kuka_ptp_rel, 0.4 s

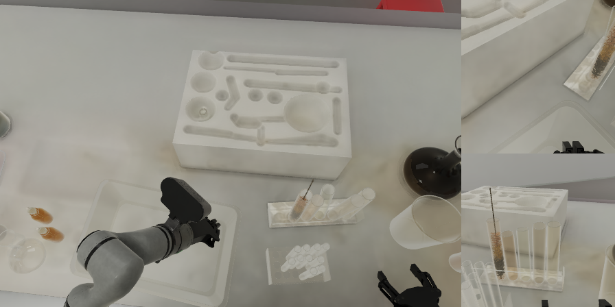R joints -49 111 -80 -112 -89 -54 103, 249 -306 149, 80 25 -55, 30 -95 -1, 66. L joints -9 -122 100 119 154 91 -171, 320 93 118, 39 -34 -86, -66 -76 1, 5. Camera 149 17 860, 44 7 -90, 11 -99 -2

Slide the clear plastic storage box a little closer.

L: PTP_REL {A1 -5.65, A2 0.98, A3 5.62, A4 -11.66, A5 1.91, A6 -9.94, A7 -5.00}
L: GRIP(4.5)
